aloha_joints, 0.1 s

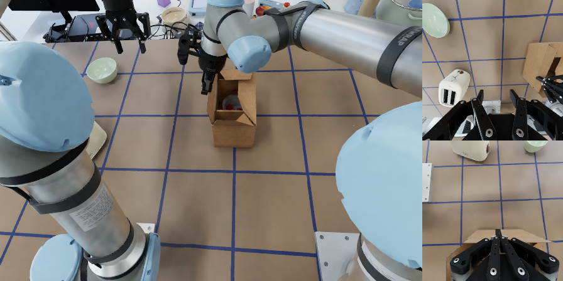R joints 117 -68 88 -118 -77 -61, 508 95 198, 1 26 -97, 100 -3 0, 0. L joints -85 -109 -68 -110 92 6, 555 300 323, -30 1 -95, -3 -100 0, 67. Camera 1 -2 775, 49 10 -87, 6 -100 -8
[-1.482, -1.898, -1.193, -1.920, 1.605, 0.112, 0.76, 2.041, -1.190, 1.532, -2.056, -1.348, -1.062, 0.00]

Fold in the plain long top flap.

[-1.482, -1.898, -1.193, -1.920, 1.605, 0.112, 0.76, 2.012, -1.224, 1.567, -2.049, -1.343, -1.091, 0.00]
